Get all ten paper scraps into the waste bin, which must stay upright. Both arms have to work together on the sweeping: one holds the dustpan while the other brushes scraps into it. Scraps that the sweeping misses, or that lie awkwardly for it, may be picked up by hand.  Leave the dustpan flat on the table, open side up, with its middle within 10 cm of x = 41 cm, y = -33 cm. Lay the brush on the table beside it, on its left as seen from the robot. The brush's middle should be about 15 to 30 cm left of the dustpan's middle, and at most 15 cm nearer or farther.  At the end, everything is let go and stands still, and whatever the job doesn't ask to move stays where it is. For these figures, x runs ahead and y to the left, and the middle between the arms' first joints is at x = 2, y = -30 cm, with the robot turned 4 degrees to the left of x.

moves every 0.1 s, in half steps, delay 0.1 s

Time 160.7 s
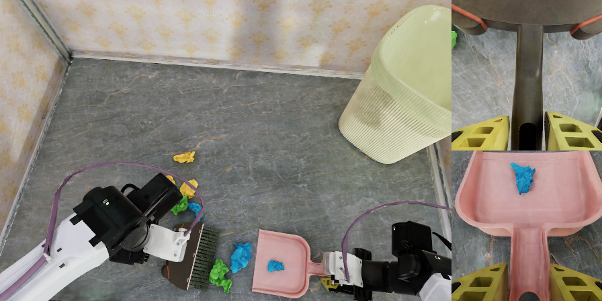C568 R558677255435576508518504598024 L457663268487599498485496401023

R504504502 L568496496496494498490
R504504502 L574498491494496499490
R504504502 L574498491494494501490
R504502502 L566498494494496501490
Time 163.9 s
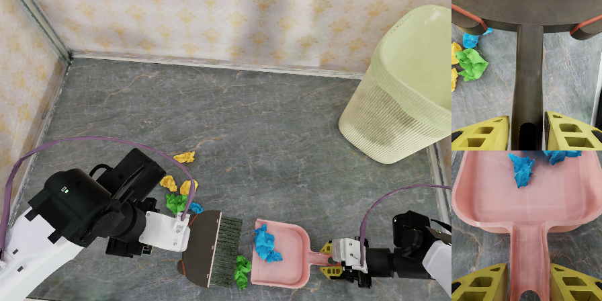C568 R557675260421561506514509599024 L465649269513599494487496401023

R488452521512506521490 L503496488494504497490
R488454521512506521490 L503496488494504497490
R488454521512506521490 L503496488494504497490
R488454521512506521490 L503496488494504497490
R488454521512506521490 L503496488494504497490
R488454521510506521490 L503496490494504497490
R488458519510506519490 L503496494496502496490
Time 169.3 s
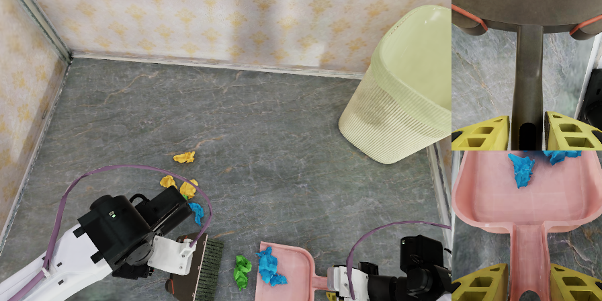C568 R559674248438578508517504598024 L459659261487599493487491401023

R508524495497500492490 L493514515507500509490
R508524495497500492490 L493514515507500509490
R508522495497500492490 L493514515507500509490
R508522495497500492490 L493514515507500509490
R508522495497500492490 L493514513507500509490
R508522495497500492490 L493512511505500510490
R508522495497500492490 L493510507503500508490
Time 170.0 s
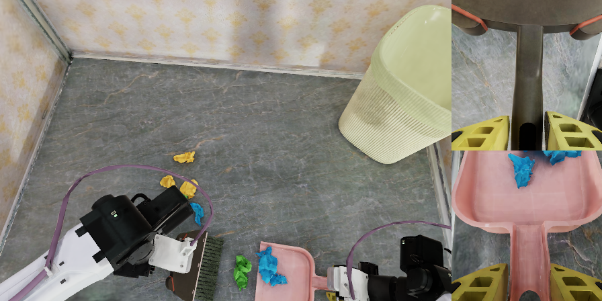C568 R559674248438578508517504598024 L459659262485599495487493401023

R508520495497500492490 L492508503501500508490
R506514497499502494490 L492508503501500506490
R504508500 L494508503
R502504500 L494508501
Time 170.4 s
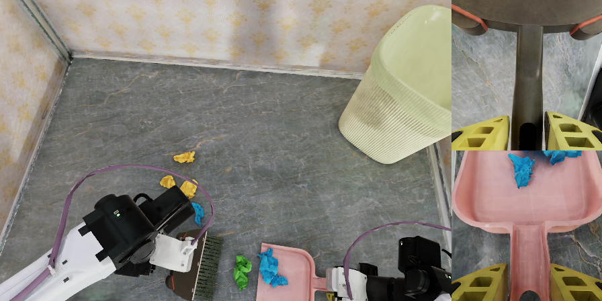C568 R560677247440580507518505598024 L459660262484599496487494401023

L494508503
L494508503
L494508501
L494508501
L492508501
L492508501
L494508501
L494508501
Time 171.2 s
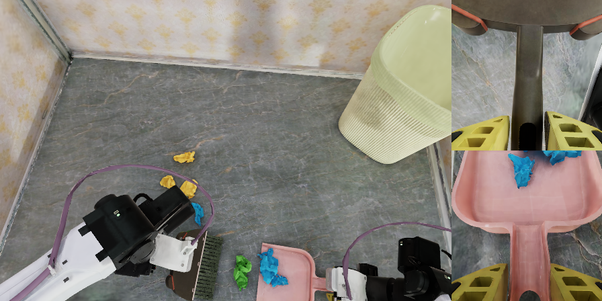C568 R560677247441580507518504598024 L459660262484599496487494401023

L492508501
L492508501
L494508501
R500506500 L500514500
R500514500 L506522499
R500512500 L516520499500500502490
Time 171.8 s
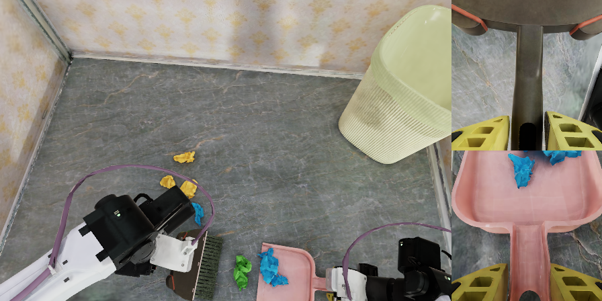C568 R560677247440580508518504598024 L459660262484599496487494401023

R500508502 L522516496
R502508502 L546508494
R502506502 L568502492
R502506502 L584498492
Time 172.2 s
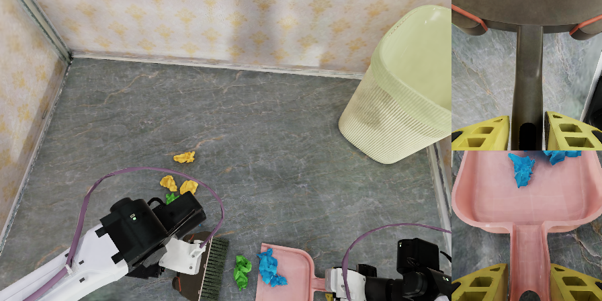C568 R560678247440580508519504598024 L466662262483599497485494401023

R502506502 L585498490
R502506502 L573500485498492500490
R502506502 L565502484496492500490
R504506502 L554502481494492503490
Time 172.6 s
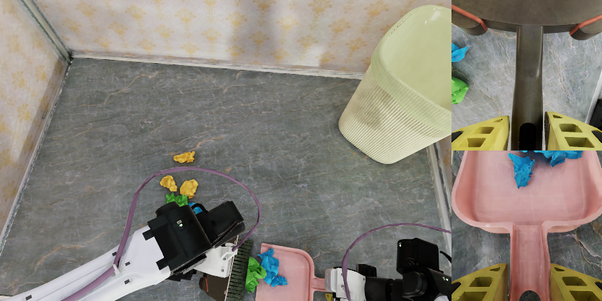C568 R560678247440580508518504598024 L480662261484599499484497401023

R504506502 L554502481494494503490
R504504502 L535502483494496503490
R504504502 L529504487
R504504502 L509484491495500486490
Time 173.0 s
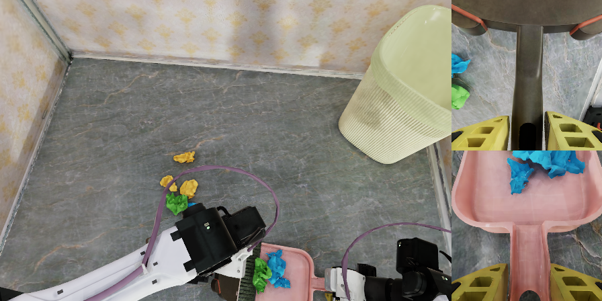C568 R560678247440579508519504598024 L483661260481598498488496401023

R504504502 L499460494494502476490
R500498502500502504490 L474448498491502467490
R498492504501504508490 L454440498490504461490
R494488505503506512490 L442448499491504465490
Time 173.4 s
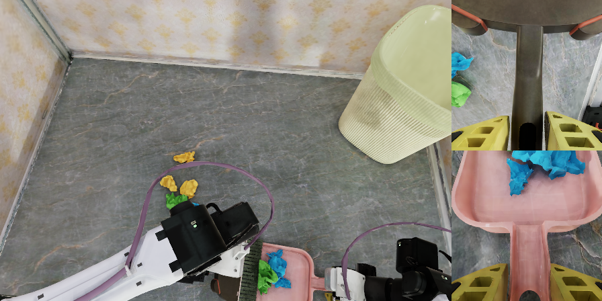C568 R560678247440579508519504598024 L480655261492600497490496401023

R494488505503506512490 L459472494492508479490
R488480505504508520490 L469486491491510485490
R483472508507508528490 L469492489491510487490
R479468508507510531490 L467488489491508485490
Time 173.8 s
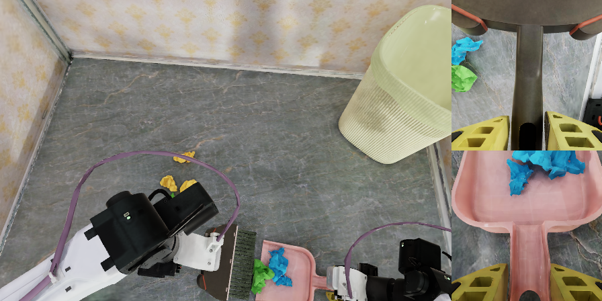C568 R560678248438578511522504597024 L474651262501600495488495401023

R474466504507508531490 L467482491493506485490
R474466500507506530490 L477486488493506487490
R474466498505506530490 L480492484491506491490
R472464499503508532490 L482496482491506493490
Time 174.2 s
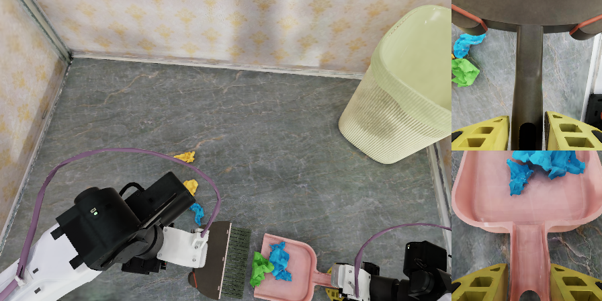C568 R560676250433572516525502597024 L470648264507600496488497401023

R472462499503508534490 L480494482491506493490
R472460499503510536490 L480492482491504493490
R472460499503510536490 L480492482491504493490
R474464496501506530490 L484496479491504495490
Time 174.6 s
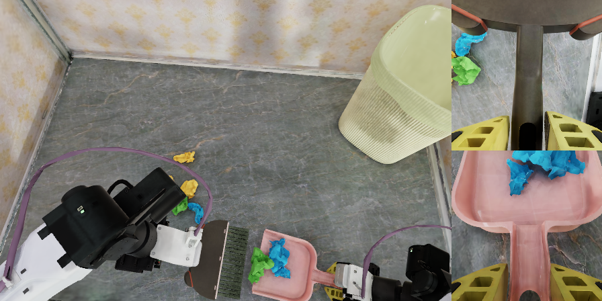C568 R558674250427566520529502596024 L469647264509599496487497401023

R478468496500504524490 L488498477492504497490
R482472496500504520490 L490500477492504497490
R484474495500504518490 L492500479492502497490
R484474495497504516490 L492500479492502497490
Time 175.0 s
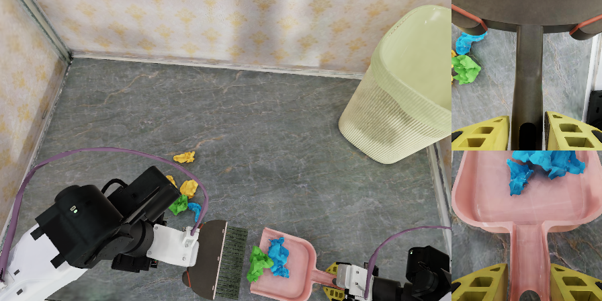C568 R557673250425563521529502596024 L468647264510599496486497401023

R484476495497504516490 L492500479492502497490
R483476494497504516490 L492500481492502497490
R484476495497504516490 L492500481492502497490
R483476494497504516490 L492500481492502497490
R484476495497504516490 L492500481492502497490
R484476495497504516490 L492500481492502497490
R484476495497504516490 L492498483494502499490
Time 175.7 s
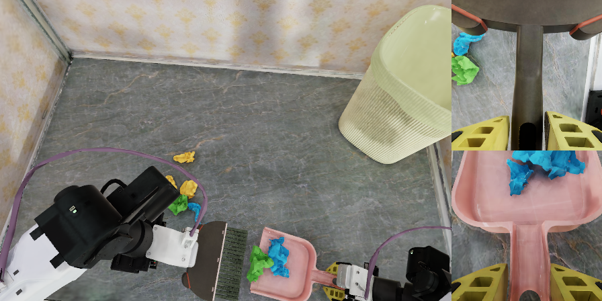C568 R557673250425563521529502596024 L468647263511599494486495401023

R484476495497504516490 L495498486
R484476495497504516490 L497500492
R487478495497502514490 L500500496
R492484497499502510490 L500502496
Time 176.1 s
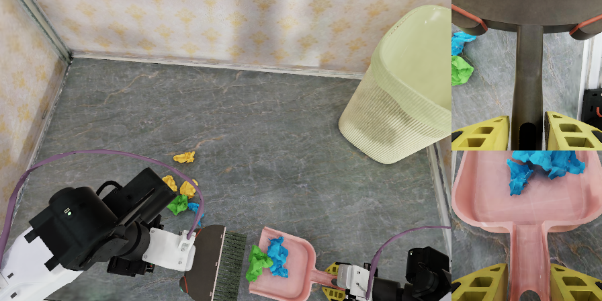C568 R556671250423560521530504595024 L467647262511599493485494401023

R496490498
R498492500
R500494500
R500496500
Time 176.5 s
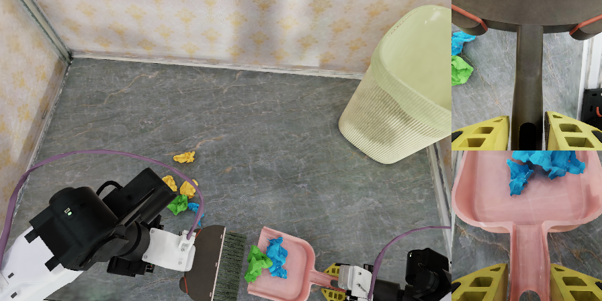C568 R555671250421558521530505595024 L467647262511599492485494401023

R500496500
hold
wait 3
L475500512500494498490
L450500527500490498490
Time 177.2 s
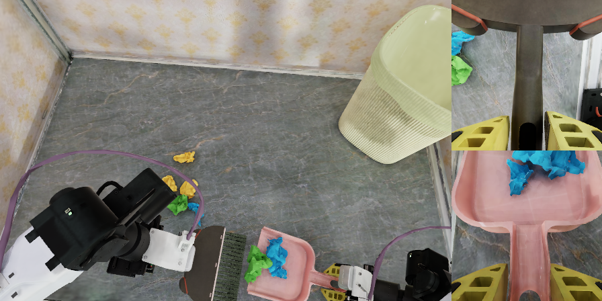C568 R555670249421558521530506595024 L467647262511599492485493401023

R503490510502504504490 L427500541500486498490
R505480516505508506490 L422498543500488498490
R508474523505512510490 L423500539500490496490
R508476521505510508490 L446502525
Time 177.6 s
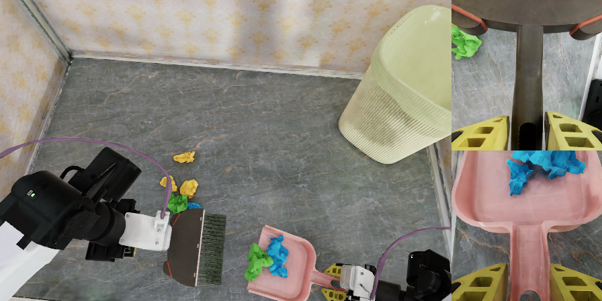C568 R555669250420555524533507594024 L454647269514599494498494400023

R511466531509512509490 L448504525500498496490
R514456539509516511490 L442504529500496496490
R516446547509520515490 L431506535500492496490
R514454539507516511490 L444506527
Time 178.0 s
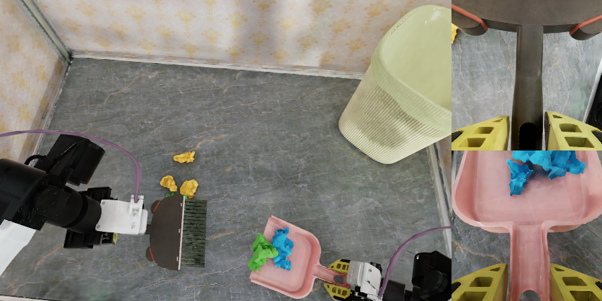C568 R557665254419550532539505592024 L443647274516599496506495400023

R514448541507518511490 L448510529498498498490
R518442547505520510490 L445516535496496496490
R523432554507522509490 L432520544496490496490
R520444546505518508490 L445514539498494498490
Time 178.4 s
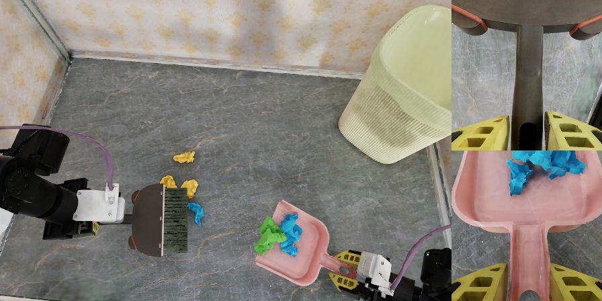C568 R559658259420545540546504589024 L433649278517598495513493401023

R520442546503518508490 L450512545502496496490
R523436550501518506490 L445512553506496495490
R530422562502520504490 L431518563506490495490
R525434552504516504490 L445516555508492497490
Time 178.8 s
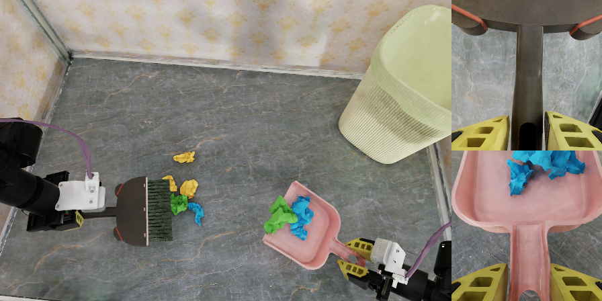C568 R562650265422542546553506584024 L424651281520598493519490402023

R525436552504516502490 L445518559508494497490
R525432556504518502490 L441520562510494497490
R530418567508518497490 L430526569508490497490
R525430558512514495490 L439524558508492499490
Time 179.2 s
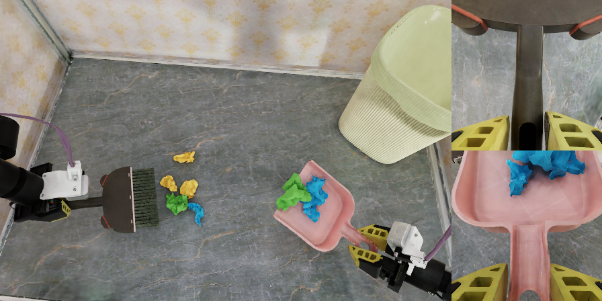C568 R565641271425541552560509579024 L415655287522598495525489404023

R528430560510514497490 L449520555508494499490
R528428562510516497490 L452518551508494499490
R533414571512518495490 L447520553508492497490
R528432562511514493490 L456518546506494499490
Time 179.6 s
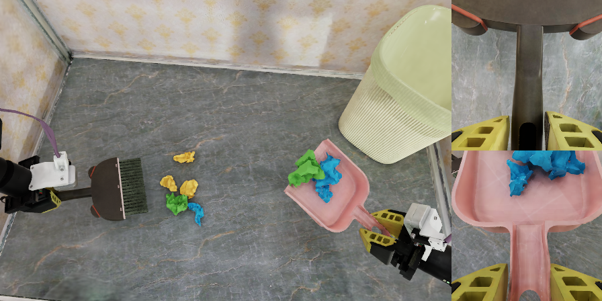C568 R568632277429540557566510575024 L408657291523597497530490405023

R532432563511516493490 L466514541506496499490
R534432567509516493490 L473512537506498499490
R541420577509520491490 L471512535506496499490
R536436567509516489490 L473512533506496499490
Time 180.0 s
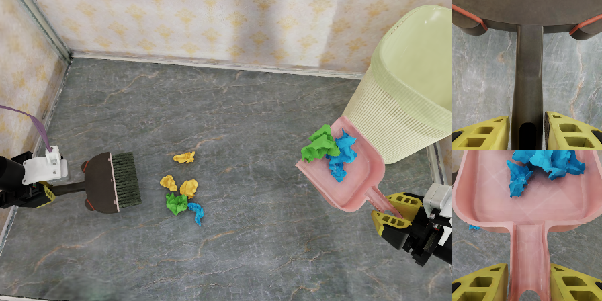C568 R570622283432539562570510571024 L404659294523597498532490406023

R536438567509518489490 L480510528
R539434571509520489490 L486508527
R544420580511522489490 L488506525
R539432571513520489490 L488506525
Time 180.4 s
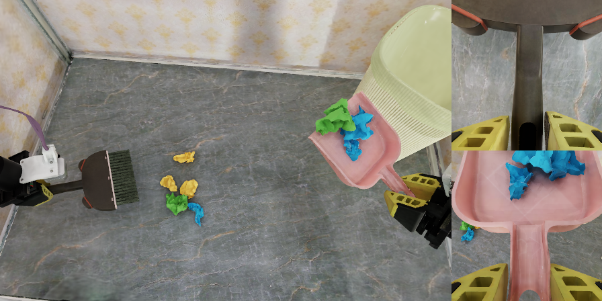C568 R574614290436539566574511566024 L403659295523597499533491406023

R543432572513522489490 L488506523
R545432576511524489490 L488506523
R552418586513528487490 L488506523
R545428572515524487490 L488506523
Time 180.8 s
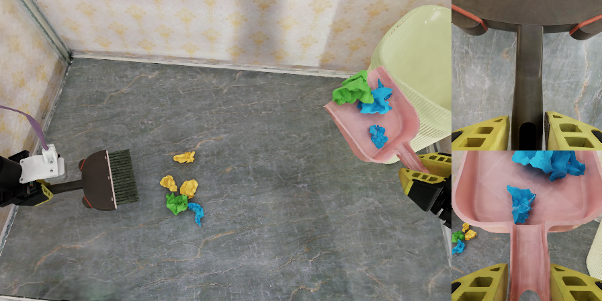C568 R578606297441539570579512560024 L403659295523597499533491406023

R547430574515526487490 L488506523
R554430579515530489490 L490508523
R561420593517534486490 L490508523
R553430577517530486490 L490506519
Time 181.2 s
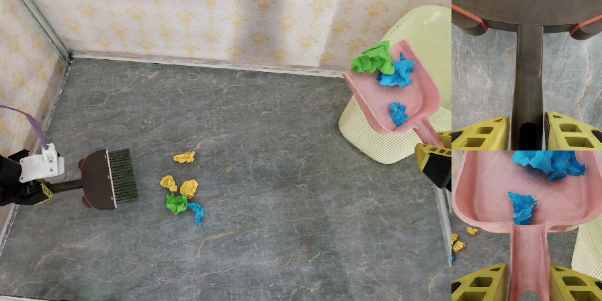C568 R582600304448540575585512552024 L402660296523597499533491406023

R560430579519534486490 L491504515
R566430584519538486490 L491504515
R573424594521542486490 L493504515
R581422599521548486490 L493504515
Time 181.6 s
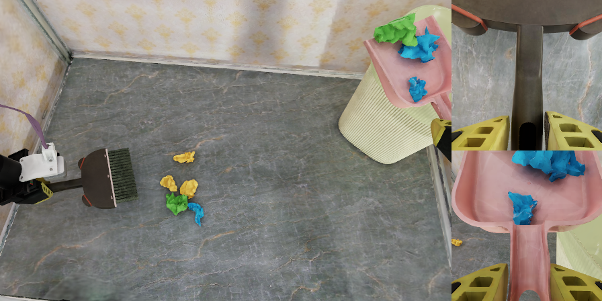C568 R588595312458542581590512541024 L402660296523597500533492406023

R581426595523548486490 L493504515
R579428589523548488490 L493504515
R565434572525538488490 L493504515
R560434565525536488490 L493504515
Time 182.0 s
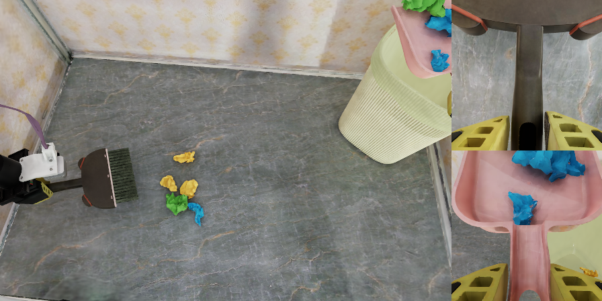C568 R595593321472543586596512526024 L402660296523597500533492406023

R556432559527532485490 L493504515
R552428559527530485490 L495504511
R550428558527528485490 L495504509
R545430554527526485490 L495504509
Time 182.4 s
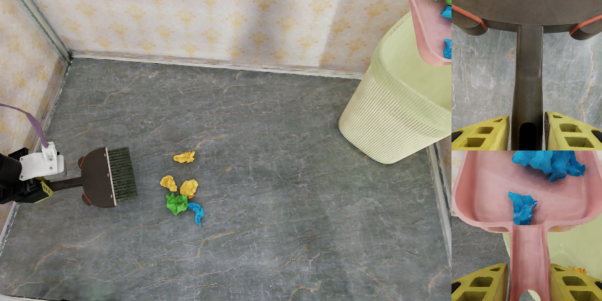C568 R599591324480544588598511517024 L402660296523597500533492406023

R538434547527522485490 L495504509
R536434543527520485490 L497504508
R536430545529520485490 L497504508
R538428547529520485490 L497502508
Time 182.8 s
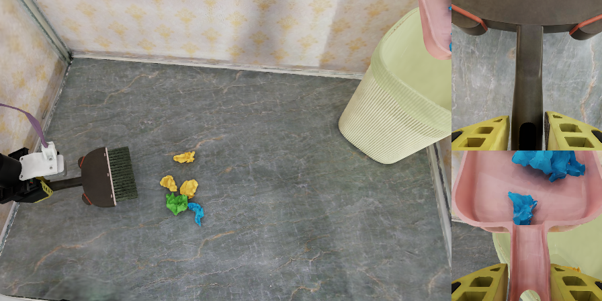C568 R601591326484545588599511512024 L402660297523597500533492406023

R539430549529520485490 L497502506
R534432543524534524490 L497502506
R530434539520548562490 L497502506
R527432536515560593490 L497502506
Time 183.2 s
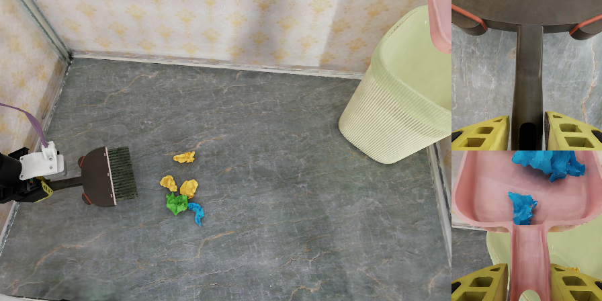C568 R603591328487545589597523503024 L402660297523597500533492406023

R525432536514564609490 L497502506
R525434534513568617490 L498500504
R523438532511568623490
R523438532512568625490
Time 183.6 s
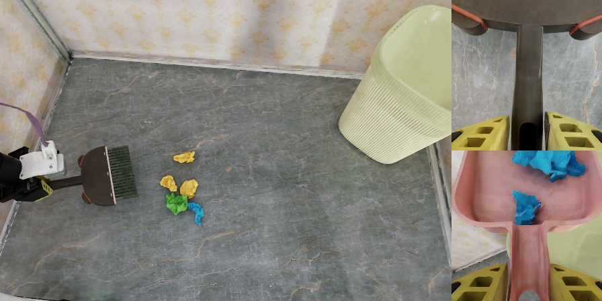C568 R603590328487545589566571474024 L401660297523597500533492406023

R525438532512568625490
R525438532512568625490
R525438532512570625490
R525440532512570625490
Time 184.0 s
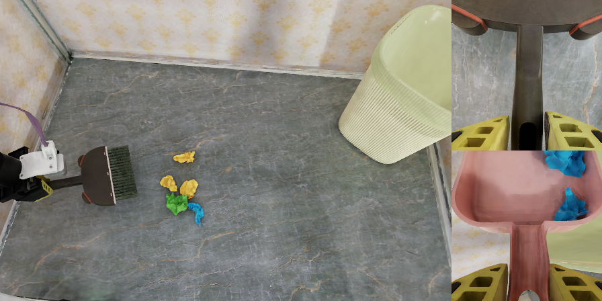C568 R602590328487545588500589455024 L401660297523597501533493406023

R525440532512570625490
R525440532516554587490
R525440532521538548490
R525440532524526518490
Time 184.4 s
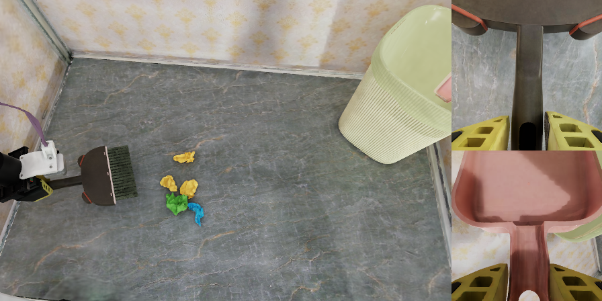C568 R602590328486545588445571456024 L401660298523597501533493406023

R525440532524518502490
R523442532526516494490
R523442532525514490490
R525442532525514488490
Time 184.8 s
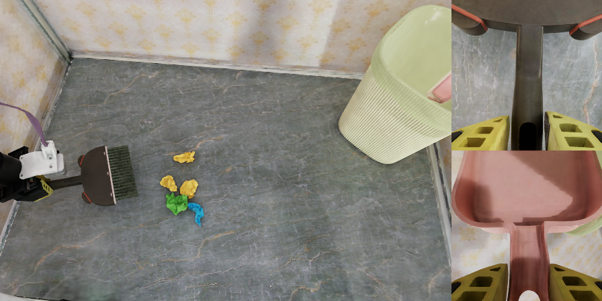C568 R602590328486545588440567457024 L401660298523597501533493406023

R525442530525512488490
R525442530525512488490
R523442532525512488490
R525442532525512486490
R525442532525512486490
R525442532527512485490
R525442530527512485490
R525442532525512486490
R523442530525512486490
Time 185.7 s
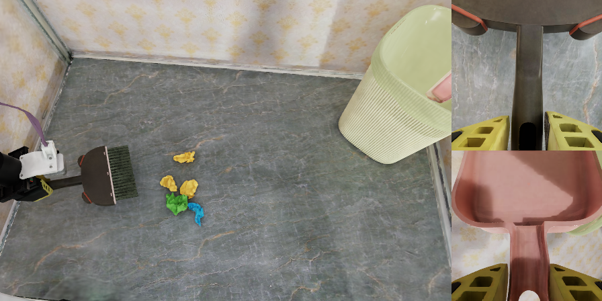C568 R602589328486544589439567457024 L401660298523597501533493406023

R523444530525512488490
R523444530525512486490
R523444530525512486490
R525444530525512486490
R525444530525512486490
R525444530525512486490
R523444530525512486490
R525444530525512486490
R523444530525512488490
R523446528525510488490
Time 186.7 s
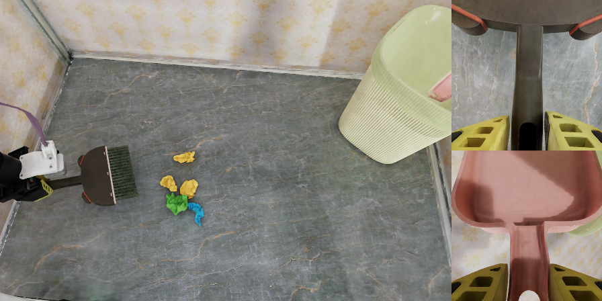C568 R602589328487544589439567458024 L401660298523597501533493406023

R521446528523510488490
R521448526523510488490
R521448526523510488490
R521448526523510488490
R521434526524504474490
R521418526524498460490
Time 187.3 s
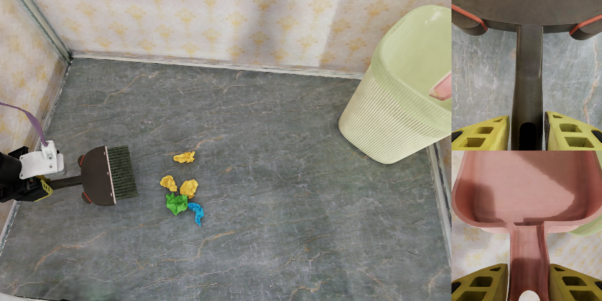C568 R603588329488543589439568459024 L401660298523597501533493406023

R518422524529482419490
R516444519527468383490
R516468517525458357490
R516470517525452341490
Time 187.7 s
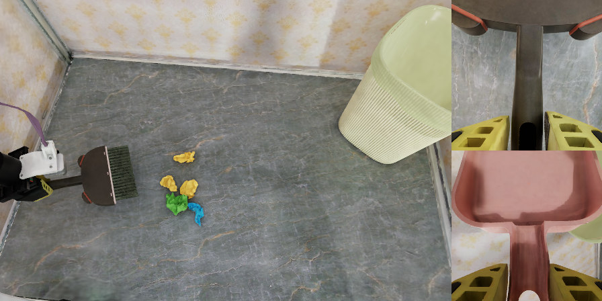C568 R603583330489540591477588458024 L401660298523597501533493406023

R516466519527448333490
R516464519528446329490
R518462520530446326490
R518462520530446326490
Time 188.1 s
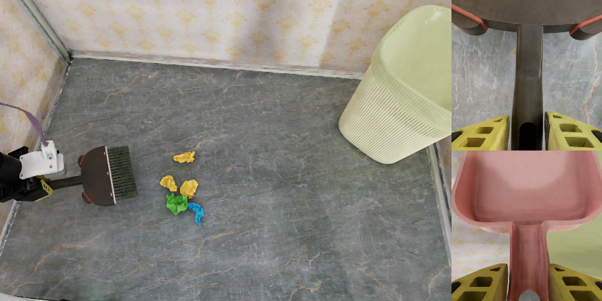C568 R603584329489541591552580470024 L401660298523597501533493406023

R518462520530446326490
R516460521530444326490
R498470498526452367490
R480478476518460408490
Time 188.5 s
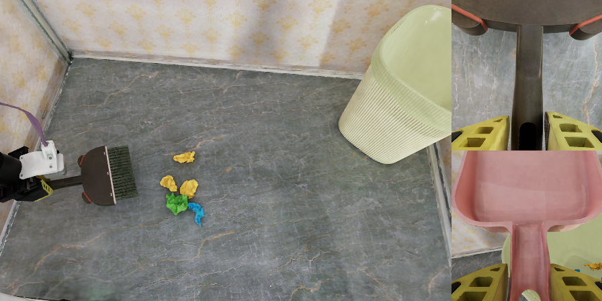C568 R604584330489541591597525500024 L401660298523597501533493406023

R464488455511468443490
R448486439508470461490
R439478431509468471490
R449472448512474477490
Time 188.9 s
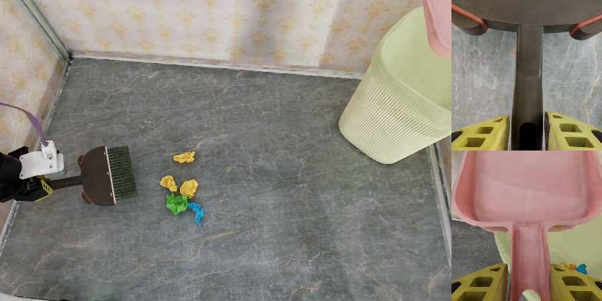C568 R598588321483547586599507515024 L401660298523597501533493406023

R448486455510472479490
R446506459506472481490
R440520455503468484490
R451506466507474485490
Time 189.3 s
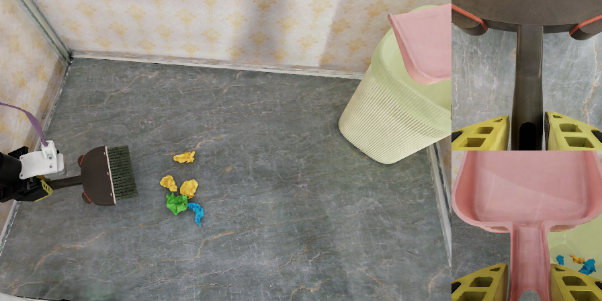C568 R590593313474552581596504528024 L401660298523597501533493406023

R449508471509472485490
R447518473511470485490
R439530471509466485490
R452518480511472487490
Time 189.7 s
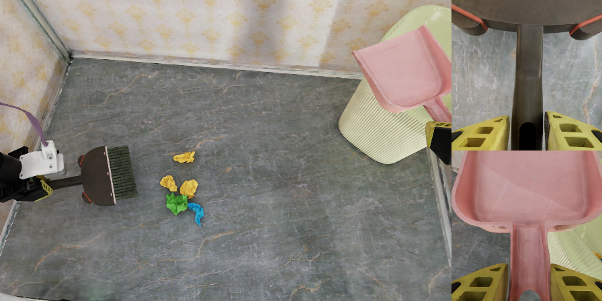C568 R583600307464556575591503541024 L401660298523597501533493406023

R453518486513472487490
R453526488513472489490
R445538487511468489490
R457522494515474489490
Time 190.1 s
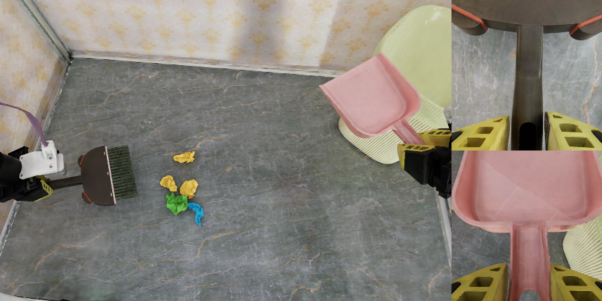C568 R575609302456561566585504553024 L401660298523597501533493406023

R458522500517474488490
R456526500519472490490
R448536501519468490490
R461522508519474492490
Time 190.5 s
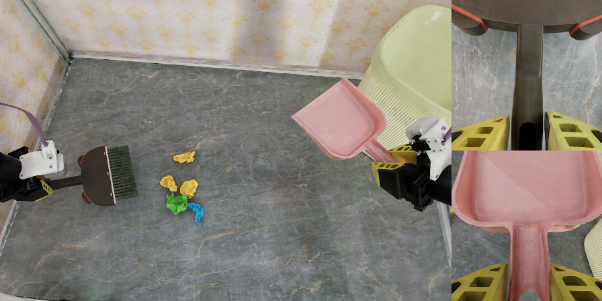C568 R568619298448564557577506564024 L401660298523597501533493406023

R461522510521474492490
R459526512521472492490
R448542507519468492490
R459528510520472494490
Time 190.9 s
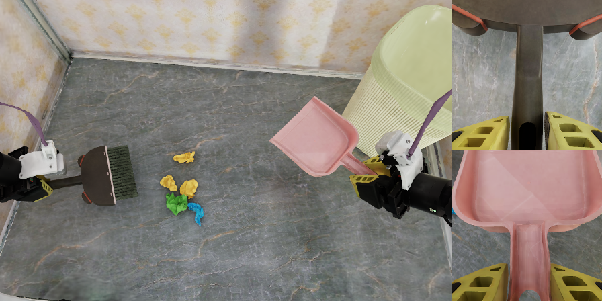C568 R561628296442566548568506573024 L401660298523597501533493406023

R459532514520474494490 L500500504500506500490
R457538514520472494490 L503500510498512500490
R449556511516468495490 L503502514498516502490
R459546514514474497490 L503506508496514500490
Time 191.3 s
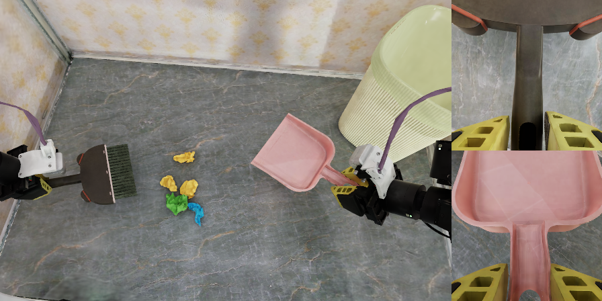C568 R554636293437567540558505582024 L400659300522597503531496405023

R459548518514474497490 L509514505492520499490
R455552516514472497490 L511514507490526499490
R447564511512468497490 L511514511490530501490
R457552512512474499490 L512514501488526501490
